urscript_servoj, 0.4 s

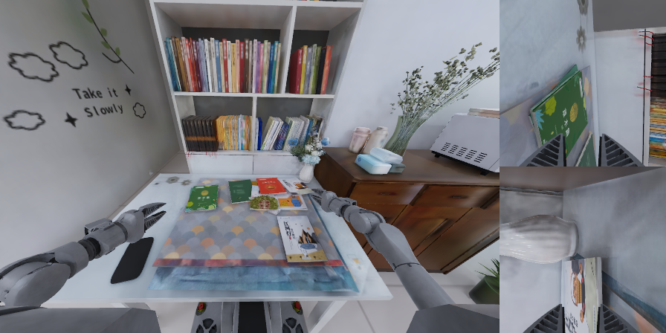R joints -76 -29 10 -92 120 -15 -23, 528 -380 67, 92 12 -38, -37 -5 -93, 29. L joints 102 5 -45 -127 -129 41 41, 316 385 150, 91 -17 -37, 37 -7 93, 30. Base. Camera -120 24 609, 87 -2 -49, -1 -100 2
servoj([-1.3226, -0.5014, 0.1699, -1.5992, 2.0863, -0.2638, -0.3929]) # right
rq_move(193) # right
servoj([1.7794, 0.0859, -0.7835, -2.2202, -2.2513, 0.7113, 0.7212]) # left
rq_move(191) # left
set_base([0.000, 0.000, 0.0000])

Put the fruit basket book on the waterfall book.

servoj([-1.2713, -0.5030, 0.1432, -1.5290, 2.0727, -0.2736, -0.3666]) # right
rq_move(191) # right
rq_move(192) # left
set_base([0.000, 0.000, 0.0001])
